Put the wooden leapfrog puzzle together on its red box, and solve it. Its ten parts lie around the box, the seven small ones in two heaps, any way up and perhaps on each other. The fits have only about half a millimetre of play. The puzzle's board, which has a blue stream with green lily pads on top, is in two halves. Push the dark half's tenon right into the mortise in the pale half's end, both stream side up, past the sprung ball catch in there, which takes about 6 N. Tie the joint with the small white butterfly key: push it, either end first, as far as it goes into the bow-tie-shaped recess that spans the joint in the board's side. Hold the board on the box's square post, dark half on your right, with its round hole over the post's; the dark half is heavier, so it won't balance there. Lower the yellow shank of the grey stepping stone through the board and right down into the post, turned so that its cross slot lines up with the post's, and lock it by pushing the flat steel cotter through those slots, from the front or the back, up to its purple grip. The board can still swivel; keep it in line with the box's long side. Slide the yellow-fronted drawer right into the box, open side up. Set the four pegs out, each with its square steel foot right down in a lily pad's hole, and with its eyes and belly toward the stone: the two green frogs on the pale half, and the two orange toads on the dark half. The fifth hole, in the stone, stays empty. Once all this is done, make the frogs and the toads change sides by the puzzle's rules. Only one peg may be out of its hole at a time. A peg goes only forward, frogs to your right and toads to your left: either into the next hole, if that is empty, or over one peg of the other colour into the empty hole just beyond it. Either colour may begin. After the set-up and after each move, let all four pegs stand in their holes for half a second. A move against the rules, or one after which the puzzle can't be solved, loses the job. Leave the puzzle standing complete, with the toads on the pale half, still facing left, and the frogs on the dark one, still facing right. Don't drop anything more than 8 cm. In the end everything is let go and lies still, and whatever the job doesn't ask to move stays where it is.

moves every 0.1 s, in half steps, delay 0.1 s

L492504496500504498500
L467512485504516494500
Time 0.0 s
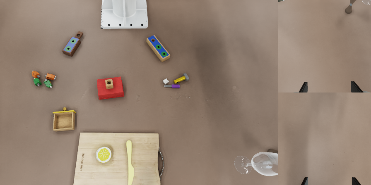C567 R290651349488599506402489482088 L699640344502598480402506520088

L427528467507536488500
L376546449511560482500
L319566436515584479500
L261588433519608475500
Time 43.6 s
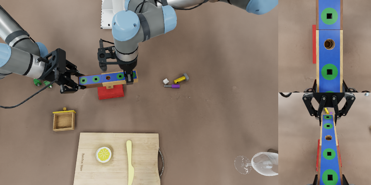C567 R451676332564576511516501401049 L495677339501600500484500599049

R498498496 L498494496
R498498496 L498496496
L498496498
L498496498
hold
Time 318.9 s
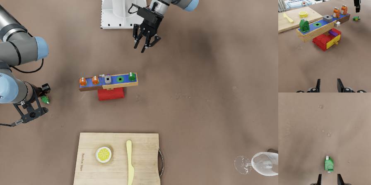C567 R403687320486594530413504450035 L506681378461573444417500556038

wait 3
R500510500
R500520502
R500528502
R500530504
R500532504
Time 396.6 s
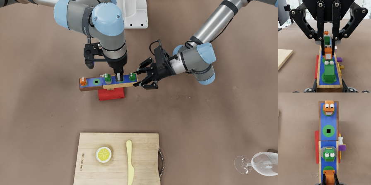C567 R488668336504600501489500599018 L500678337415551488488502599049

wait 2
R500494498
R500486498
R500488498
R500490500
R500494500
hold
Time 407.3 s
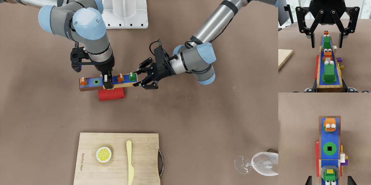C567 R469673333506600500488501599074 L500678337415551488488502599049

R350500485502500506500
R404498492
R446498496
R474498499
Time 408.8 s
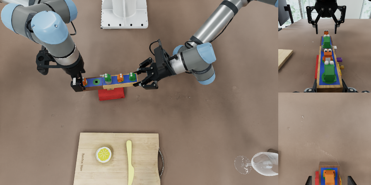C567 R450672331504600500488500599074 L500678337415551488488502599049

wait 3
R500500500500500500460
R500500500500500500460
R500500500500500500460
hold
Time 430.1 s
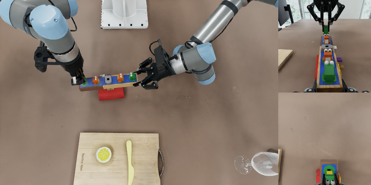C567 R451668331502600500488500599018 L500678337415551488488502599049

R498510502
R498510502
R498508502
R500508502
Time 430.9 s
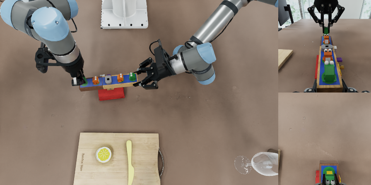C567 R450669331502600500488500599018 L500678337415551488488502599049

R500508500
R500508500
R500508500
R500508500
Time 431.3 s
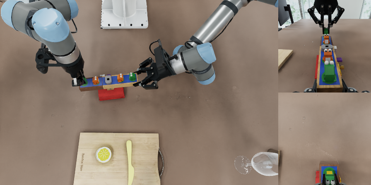C567 R450670331502600500488500599018 L500678337415551488488502599049

R500508502
R500508500
R500508500
R500508500
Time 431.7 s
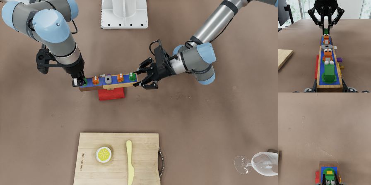C567 R450671331502600500488500599018 L500678337415551488488502599049

R500508500
R500508500
R500508500
R500506502
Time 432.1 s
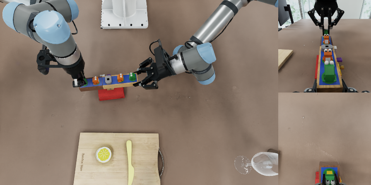C567 R450672331502600500488500599018 L500678337415551488488502599049

R500504502
hold
hold
hold
R498500500500500500540
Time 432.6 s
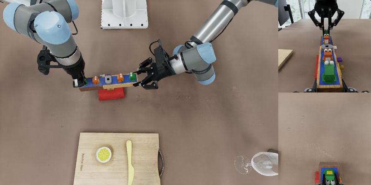C567 R450673331502600500488500599018 L500678337415551488488502599049

R498498500500500500540
R500498500500500500540
R500496500500500500540
R500496500500500500540
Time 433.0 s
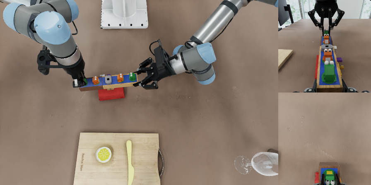C567 R450673331502600500488500599031 L500678337415551488488502599049

R500496500500500500535
R500498498500500500520
R500498498500500500517
R500498498500500500514
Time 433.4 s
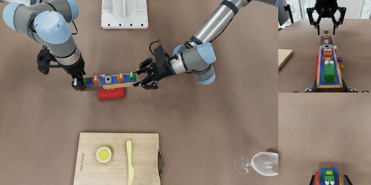C567 R450673331502600500488500599069 L500678337415551488488502599049

R500498498500500498505
hold
hold
hold
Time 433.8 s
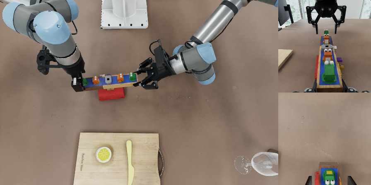C567 R450672331502600500488500599074 L500678337415551488488502599049

hold
hold
R528504501
R602508502
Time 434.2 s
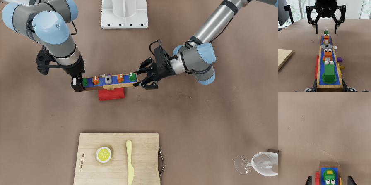C567 R450672331503600500488500599074 L500678337415551488488502599049

R696508513
R781502528
R743500529
R754488541
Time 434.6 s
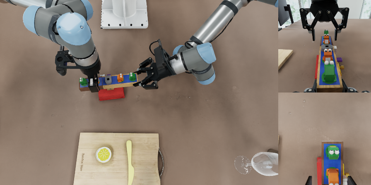C567 R469673332503600500488500599074 L500678337415551488488502599049

R710484543
R653486535
R599488524
R555494516
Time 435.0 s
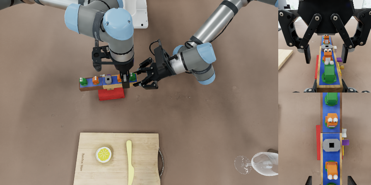C567 R496672336503600500488500599074 L500678337415551488488502599049

R528496509
R514498507
R502500502
R494502500
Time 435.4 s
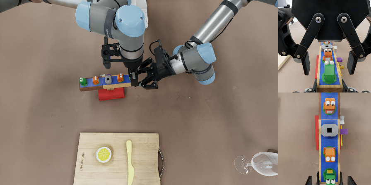C567 R501671338502600500488500599074 L500678337415551488488502599049

R490502498
R490502498
R490502498
R492502498
R494500496
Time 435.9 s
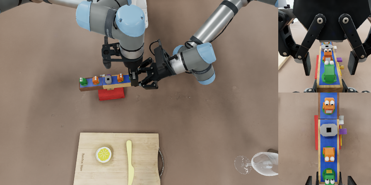C567 R500671338502600500488500599074 L500678337415551488488502599049

R498498496
hold
hold
hold
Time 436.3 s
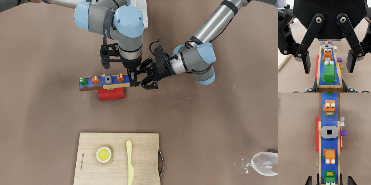C567 R500671337502600500488500599074 L500678337415551488488502599049

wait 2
R502500502502500498460
R502500502502500498460
R502500502502500498460
hold
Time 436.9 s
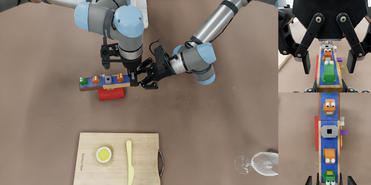C567 R500671338503600501488499599065 L500678337415551488488502599049

R498502500500500500460
R498502500500500500460
R498502500500500500466
R498502500500500500466
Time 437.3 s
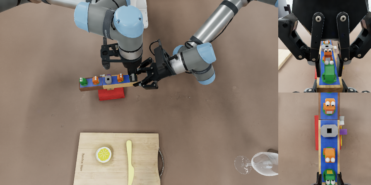C567 R500671338503600501488499599031 L500678337415551488488502599049

R498502500500500500472
R498502500500500502482
R498502500500500502482
R498502500500500502482
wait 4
R498494500
R498486500
R498470500
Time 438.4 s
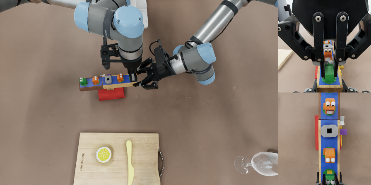C567 R500671338503600501488499599018 L500678337415551488488502599049

R498456500
R500458498
R504466500
R504478500
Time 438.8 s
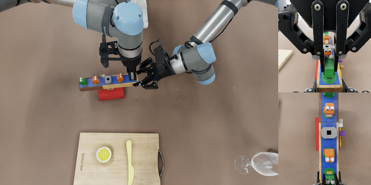C567 R499668337502600501488499599018 L500678337415551488488502599049

R504486500
R504490500
R504492500
R504494500
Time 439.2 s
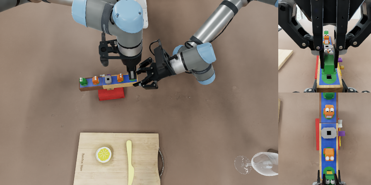C567 R499666337502600501488499599018 L500678337415551488488502599049

R504496500
hold
hold
hold
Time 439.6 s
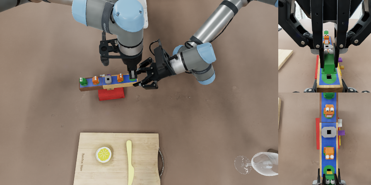C567 R500665337503600501488499599018 L500678337415551488488502599049

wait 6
R498490500
R498478500
R496472500
R494468500
R492470500
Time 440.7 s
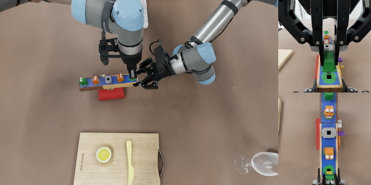C567 R499663337502600501488499599018 L500678337415551488488502599049

R490474500
R474470497
R458464494498500502490
R432454491498500504490
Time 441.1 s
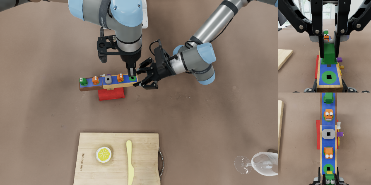C567 R498660337503600501488499599018 L500678337415551488488502599049

R414446490498498506490
R426454491
R446468494
R468480497
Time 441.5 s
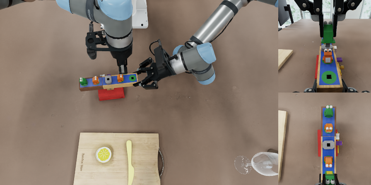C567 R489654336501600500487500599018 L500678337415551488488502599049

R482490499
R490496500
R494498500
hold
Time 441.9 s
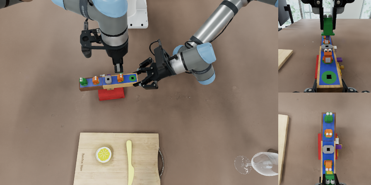C567 R487653336500600500487500599018 L500678337415551488488502599049

hold
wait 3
R478522497
R430560491500500504490
R408576488500498506490
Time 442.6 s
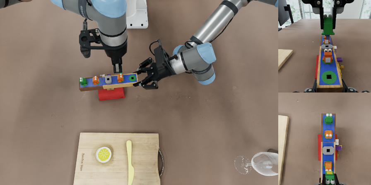C567 R485654336500600500487500599018 L500678337415551488488502599049

R418566490500498506490
R440546493
R466526497
R484512497
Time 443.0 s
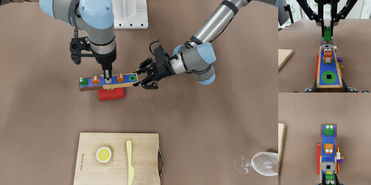C567 R477661335498600500487499599018 L500678337415551488488502599049

R494506498
hold
hold
hold
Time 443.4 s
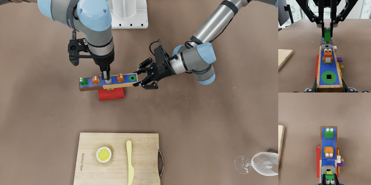C567 R475663334497600500486500599018 L500678337415551488488502599049

hold
R500502500
R500504500
R500506500
R500506500
R500506502500500502490
R500506502
R500508502
R500506504
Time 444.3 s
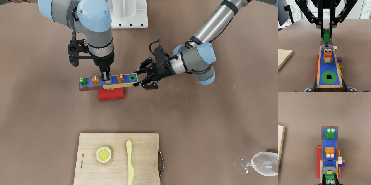C567 R475663334497600500486500599018 L500678337415551488488502599049

R502504504
R502502504
R502504504
R502504504
R502506504
R502506502
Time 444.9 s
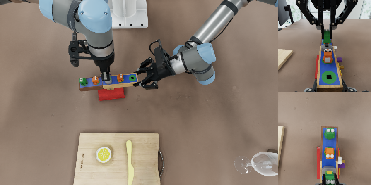C567 R475664334496600500486500599018 L500678337415551488488502599049

R502506502
R500506500
R500506500
R498506500
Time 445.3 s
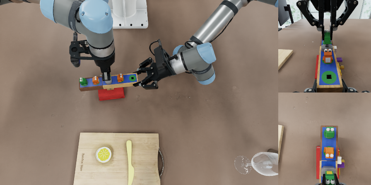C567 R475665334496600500486500599018 L500678337415551488488502599049

R498506500
R500506500
R500508500
R500506500
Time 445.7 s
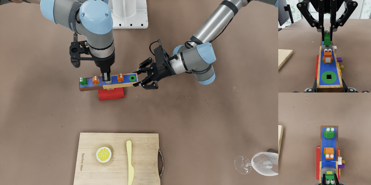C567 R475666334496600500486500599018 L500678337415551488488502599049

R500508500
R500508500
R500508500
R500506500
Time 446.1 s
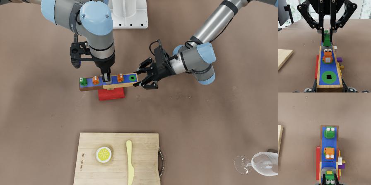C567 R475667334496600500486500599018 L500678337415551488488502599049

R500506500
R500506500
R500508500
R500508500
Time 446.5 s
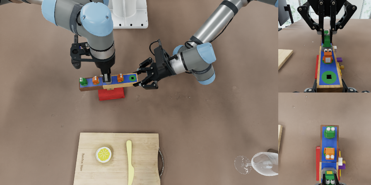C567 R475667334496600500486500599018 L500678337415551488488502599049

R500506500
hold
hold
hold
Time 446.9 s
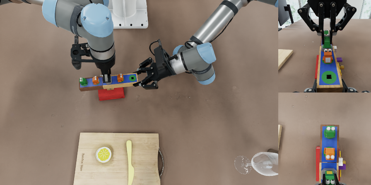C567 R475668334496600500486500599018 L500678337415551488488502599049

hold
R500500500498502500529
R500498500498502500529
R498498500500500500529
R498498500500500500529
